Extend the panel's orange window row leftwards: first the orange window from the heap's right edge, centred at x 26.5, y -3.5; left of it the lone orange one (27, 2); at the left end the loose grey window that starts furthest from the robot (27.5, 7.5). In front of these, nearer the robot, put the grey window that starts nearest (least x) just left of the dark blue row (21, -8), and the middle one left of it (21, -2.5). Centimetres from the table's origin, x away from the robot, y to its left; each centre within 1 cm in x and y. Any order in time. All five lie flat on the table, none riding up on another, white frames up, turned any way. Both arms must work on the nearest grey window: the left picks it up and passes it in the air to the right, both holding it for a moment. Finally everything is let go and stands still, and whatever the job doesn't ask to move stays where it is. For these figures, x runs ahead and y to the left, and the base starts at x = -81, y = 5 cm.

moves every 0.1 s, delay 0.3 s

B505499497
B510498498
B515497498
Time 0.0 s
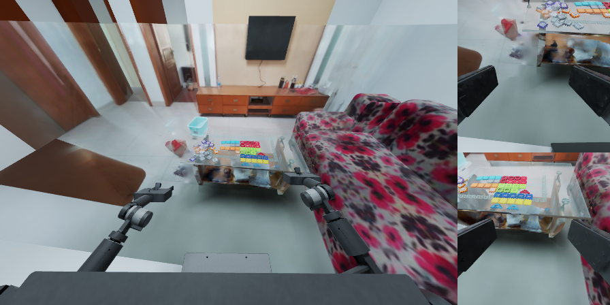C545 R598671370500564577600501499086e605635245 L401690353501568573600500499086e396638229 E500545

B518496498
B519496498
B519496499
B519496499
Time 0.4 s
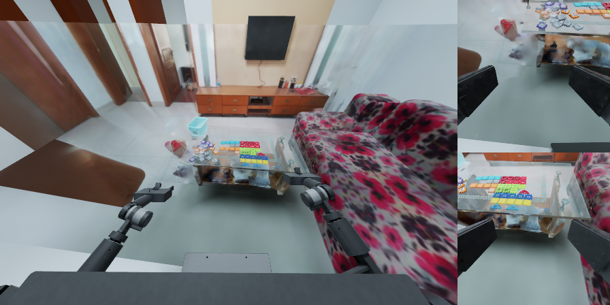C544 R595668371503564577600501496086e598632246 L397687360503568573600500496086e388635236 E500545

B519496498
B519496498
B519496498
B519496498
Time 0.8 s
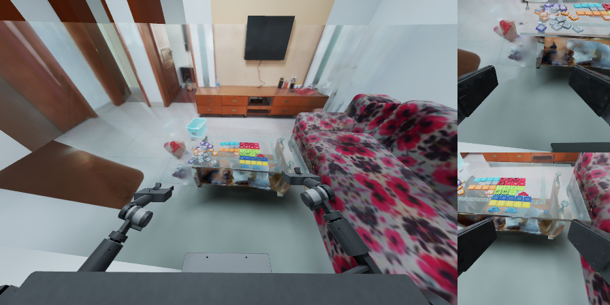C544 R594663372501564577600501497086e600627246 L397682357502568574600500498086e390631233 E500545

B519496499
B519496498
B519496498
B519496498
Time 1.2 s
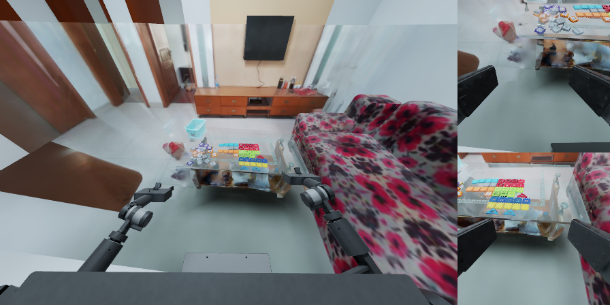C544 R597661373501564577600501498086e603625248 L400680358501568574600500498086e393628234 E500545

B519496498
B520496499
B520496499
B520496499
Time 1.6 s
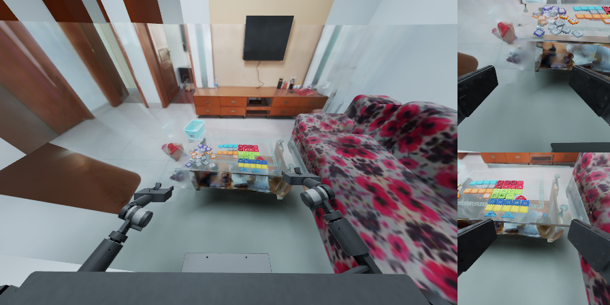C544 R599666371501564577600501498086e605630245 L402685354501568574600500499086e396633230 E500545

B519496498
B519496498
B519496498
B519496498
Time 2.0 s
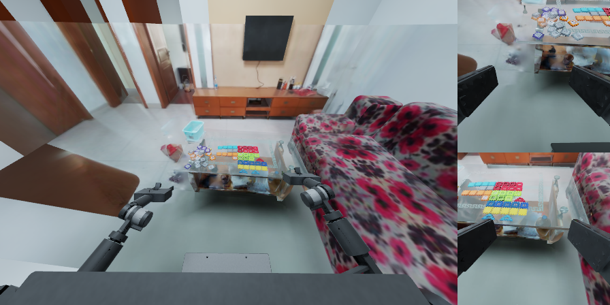C545 R598665373501564577600501498086e604629247 L401684357501568574600500498086e395632233 E500545

B519495498
B519495498
B519496498
B519496499
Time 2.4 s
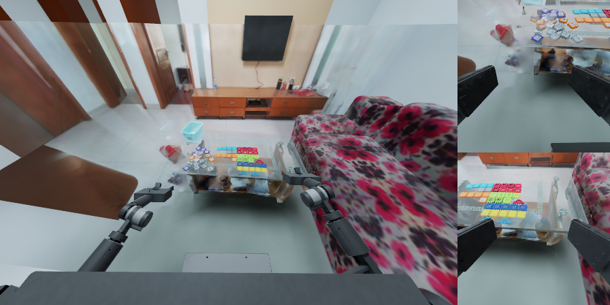C545 R592665370501564577600501498086e598629244 L395684355501568574600500498086e389632231 E500545

B519496499
B519496499
B519496498
B520496498
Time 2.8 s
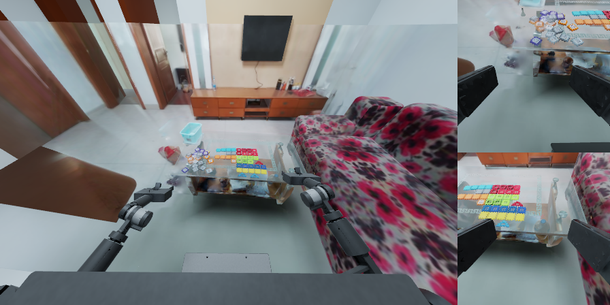C545 R597667371502564577600501497086e603631245 L400686357502568574600500498086e393634233 E500545

B520496498
B520496498
B519496498
B519496498
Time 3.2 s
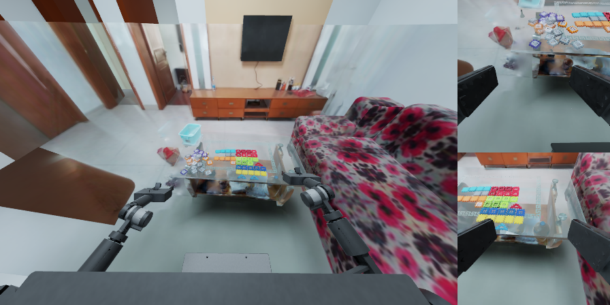C545 R598666371501564577600501498086e604630246 L401685356501568574600500498086e395633232 E500545

B519496499
B519496499
B519496498
B519496498
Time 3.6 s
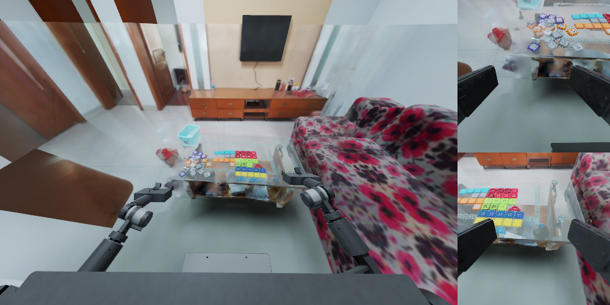C544 R599665373501564577600501498086e605629248 L402684357501568574600500499086e396633233 E500545

B519496498
B519496498
B519496499
B519496499
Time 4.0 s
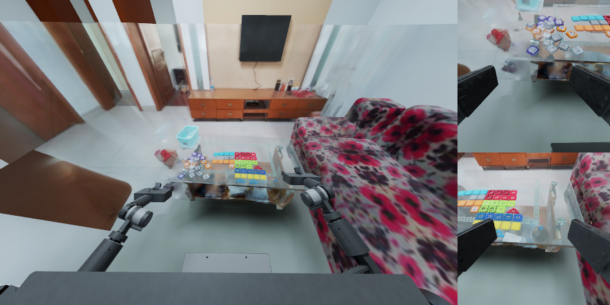C545 R599668372501564577600501498086e605632246 L401687356501568574600500499086e395636231 E500545

B519496498
B520496498
B520496498
B520496498
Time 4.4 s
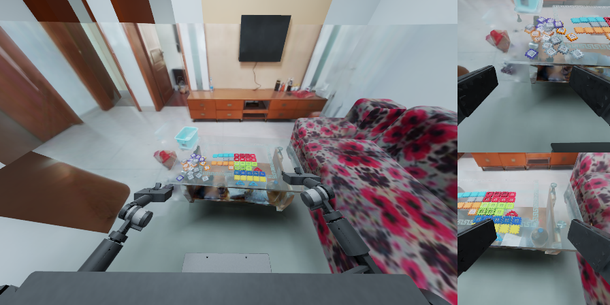C544 R596665374501564577600501498086e603629249 L399684358501568574600500499086e393632234 E500545

B519495498
B519495499
B519496499
B519496498
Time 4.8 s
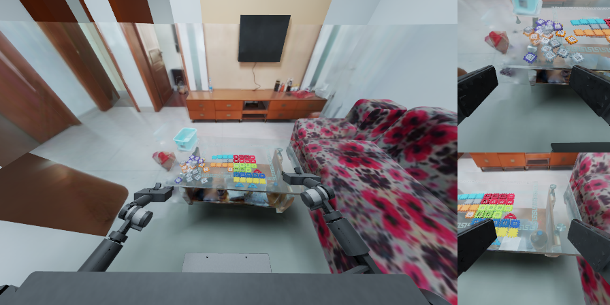C544 R596664373501564577600501497086e601628248 L399683358502568574600500498086e392631234 E500545

B519496498
B519496498
B519496498
B519496498
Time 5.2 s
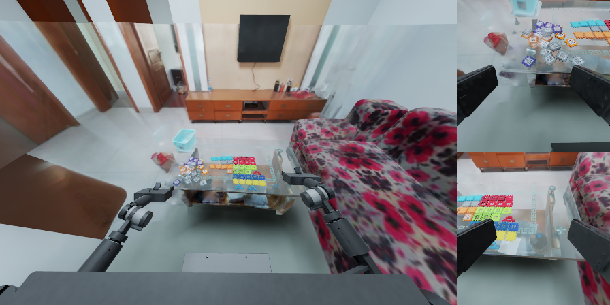C544 R600667372501564577600501498086e606631247 L403686357501568574600500499086e397634233 E500545

B519496499
B520496499
B520496498
B520496498
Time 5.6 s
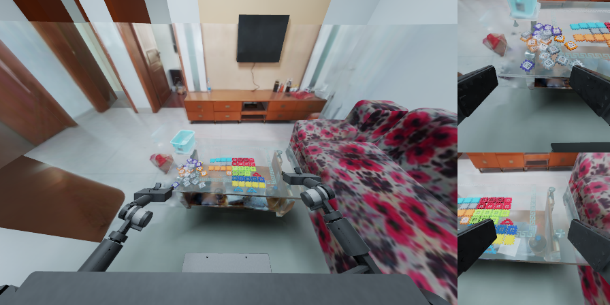C544 R599662378501564577600501498086e605626252 L402681363501568574600500498086e395629238 E500545

B519496498
B519496498
B519496499
B519496499
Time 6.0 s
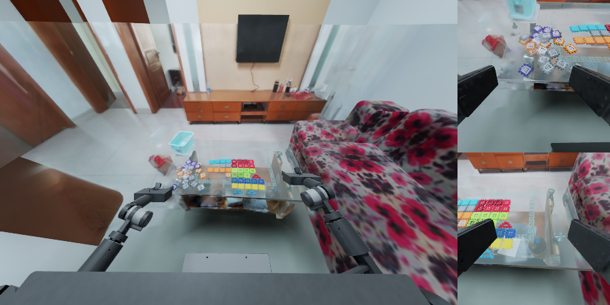C544 R597664375500564577600501499086e604628249 L400683358501568574600500499086e395631233 E500545

B519496498
B519496498
B519496498
B519496498
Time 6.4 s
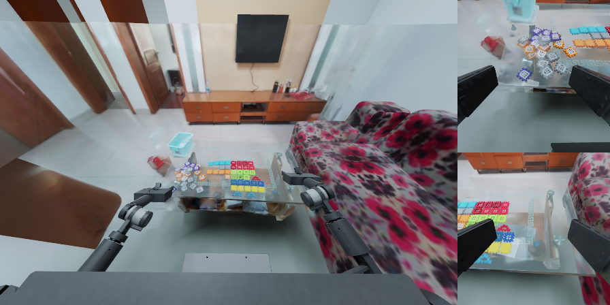C545 R599667371501564577600501498086e606631246 L402686356501568574600500499086e396634232 E500545

B519496499
B520496499
B520496498
B520496498
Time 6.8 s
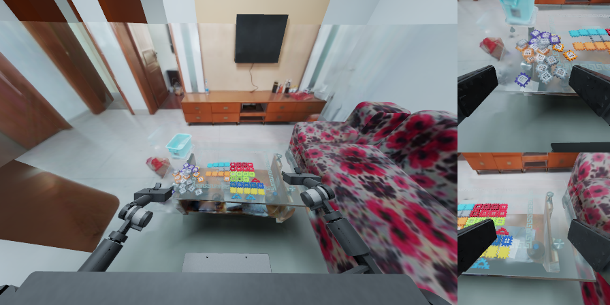C544 R598663374501564577600501498086e605627249 L401682358501568574600500499086e395630234 E500545

B519496498
B519496498
B519496498
B519496498
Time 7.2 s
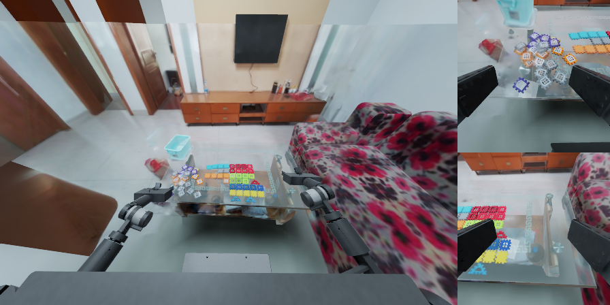C544 R599665373501564577600501498086e605629247 L402684358501568574600500498086e395632233 E500545

B519496499
B519496499
B519496498
B519496498
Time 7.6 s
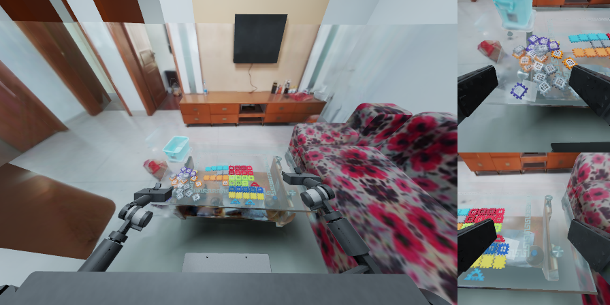C544 R596664373501564577600501498086e603628247 L399683357501568574600500499086e393631233 E500545

B520496498
B520496498
B520496498
B519496499
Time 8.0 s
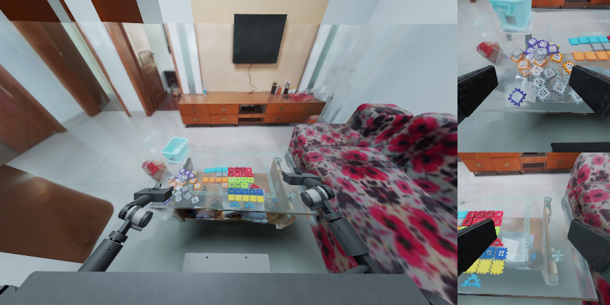C545 R599667373501564577600501498086e605631248 L402686358501568574600500499086e396635233 E500545

B519496499
B519496499
B519496498
B519495498
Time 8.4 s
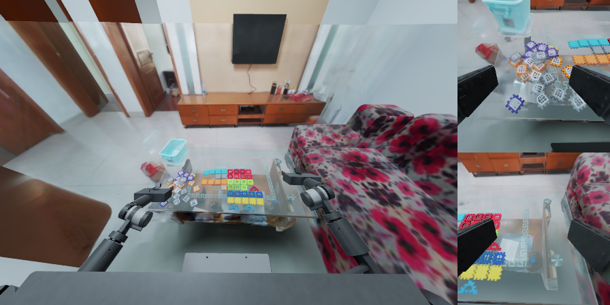C544 R599664377501564577600501498086e605628252 L402683361501568574600500499086e396631236 E500545

B519495498
B519496498
B519496498
B519496498
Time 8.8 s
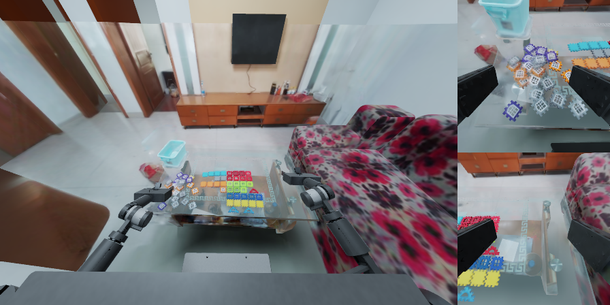C545 R599665371501564577600501498086e606629246 L402684355501568574600500499086e397632231 E500545

B520496499
B520496499
B520496499
B519496498
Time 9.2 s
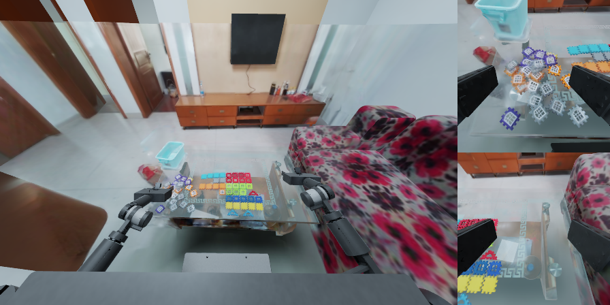C545 R600662374501564577600501498086e606625249 L402680359501568574600500499086e396629234 E500545

B519496498
B519496498
B519496498
B519496498
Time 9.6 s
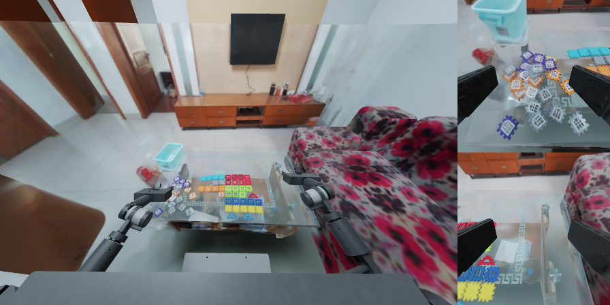C545 R598663373502564577600501497086e603627248 L401682359502568574600500498086e394630235 E500545

B519496498
B519496498
B519496499
B520496499
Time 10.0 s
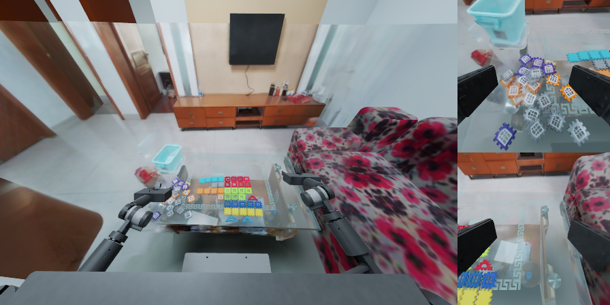C544 R601666374500564577600501499086e608630248 L404685356501568574600500500086e399633232 E500545

B520496498
B520496498
B519496498
B519496498
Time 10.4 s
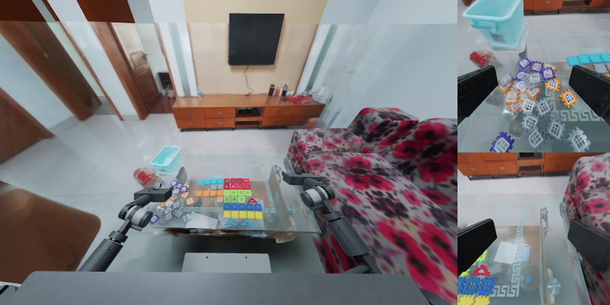C544 R599665374501564577600501498086e605629248 L402684358501568574600500499086e396633234 E500545

B519496499
B519496499
B519496499
B519496498
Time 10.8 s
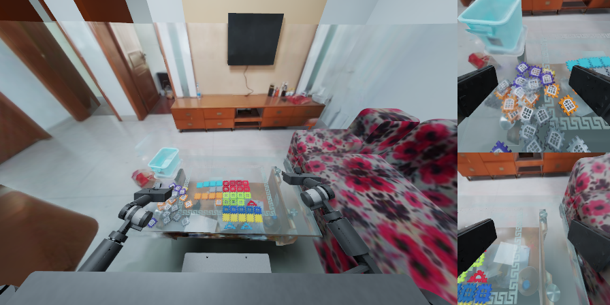C544 R597665374501564577600501498086e603628248 L400684358501568574600500499086e393632234 E500545

B519496498
B519496498
B519496498
B520496498
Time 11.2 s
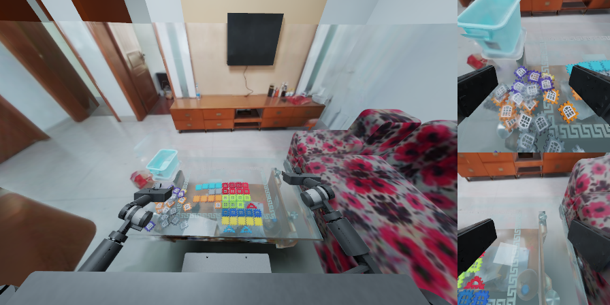C544 R598665374501564577600501498086e605629249 L401684358501568574600500499086e395632234 E500545

B520496498
B520496499
B519496499
B519496498
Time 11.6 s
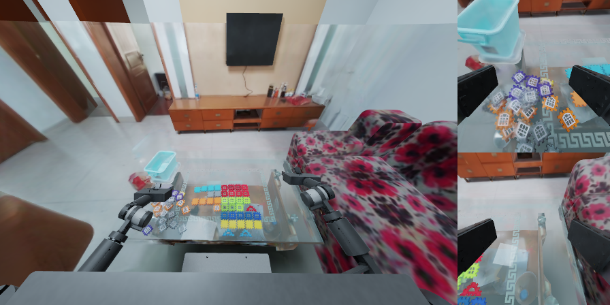C545 R599667373500564577600501499086e606631247 L402686356501568574600500499086e397634231 E500545

B514497499
B509498499
B505499499
hold
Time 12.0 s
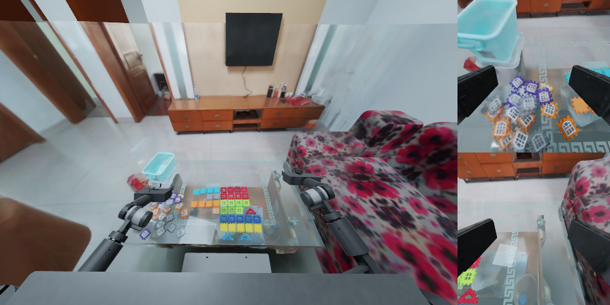C544 R597666374502564577600501497086e602630248 L400685360502568574600500498086e392633235 E500545

hold
hold
hold
R494499497500497500500 L501499496498498499500
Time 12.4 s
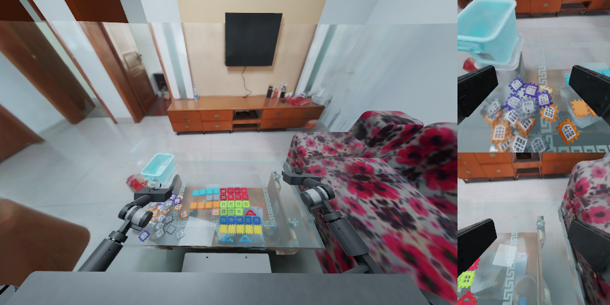C544 R598668374501564577600501498086e605632248 L401687358501568574600500499086e396635234 E500545

R489499493500494500500 L502498493497495498500
R476498486501488501500e527496489 L504497484493490496500
R465498480501482501500e538493487 L506496476490486494500
R459499474501478501500 L508495472488483492495
R454497472501477501500 L509495470486482492495e518499508
R453497471501476501494e550477503 L509494470486481492500e510499512
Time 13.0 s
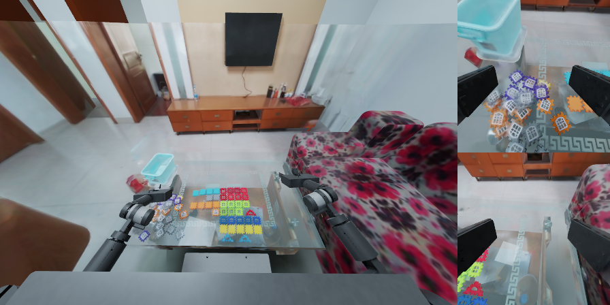C544 R590667370490563577599502512086e612630246 L402686353496573568599496510086e401635234 E500545

R454498471501476501494e554468513 L507494470487482493500
R457498472501476501495 L509494470487482492495
R456497472501476501500 L509494470486481492495e510497516
R456496473502476501500 L509493470486481492495e503498517
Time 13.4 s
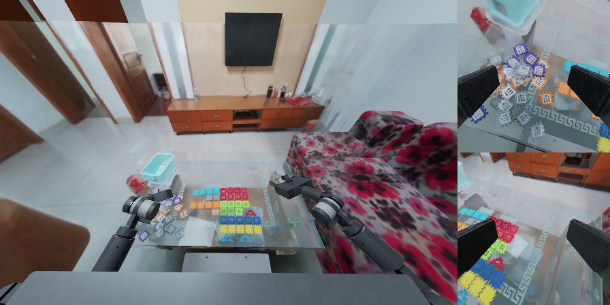C544 R570666358462561569589503546083e629623245 L405684339489586549592489539082e410635237 E500545

R457496473502476501500 L508493470487482492500
R457496474502476501495 L509494470487482491500
R457495474502477501495 L509494469486481492500e505496514
R457494475502477501495 L509494472487483493495e497498513
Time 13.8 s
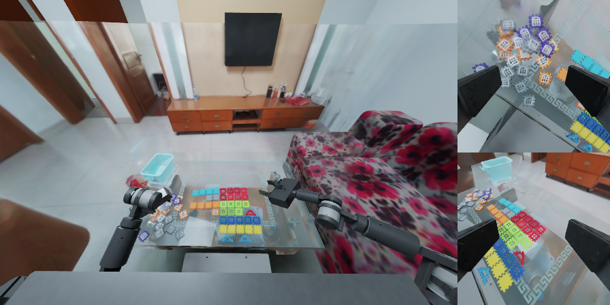C544 R549664346438559552566504575080e643607259 L409682326489596527575490565076e416634243 E500545

R455495474502476501500 L507494474489485493495
R458494477502477500500 L506496482492489495500
R461495478502479500500 L504498490495493497500e491501504
R469499478502482500500 L502499495498497499500e482504501
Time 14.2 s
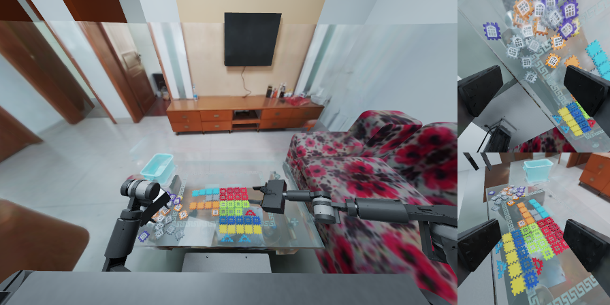C544 R530663333422556528536503593075e641588281 L412680314496600506554497584073e419632249 E500545

R477501480502485499500e482503510
R491500492501494500500
R498500499 Le494501500
Le495501500
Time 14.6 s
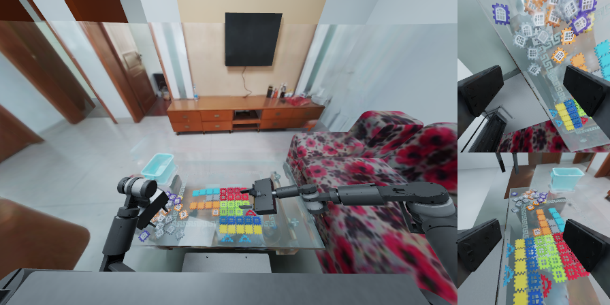C544 R516661326417555509512502599074e631582292 L414679310500600500546500589072e417632251 E500545

hold
hold
hold
hold
